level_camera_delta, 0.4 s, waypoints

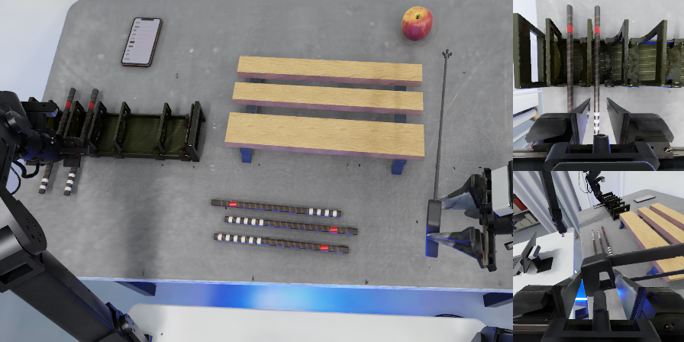R 228 699 216, -84 53 11, 27 24 93, 56. L -474 804 414, 2 95 30, 100 1 -8, 30. Camera 863, -8 91 41, 100 9 0

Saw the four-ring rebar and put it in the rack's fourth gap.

R500500500500500500459 L650489456499447500500
